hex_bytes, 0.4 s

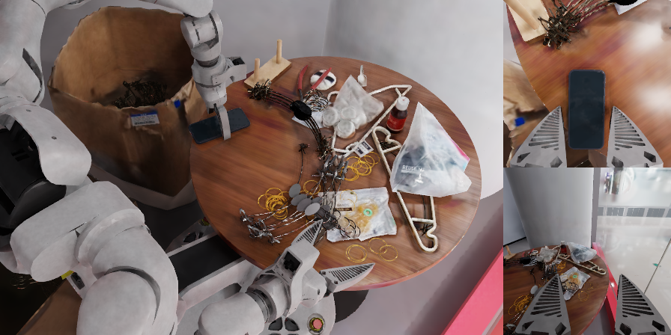R 178 892 466, 69 36 63, 68 -2 -73, 119. L -96 1084 958, 5 100 2, 45 -1 -89, 99. Camera 1104, 0 80 59, 100 0 0

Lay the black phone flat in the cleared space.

80080080080080080002D8017FD81B8008008002AD
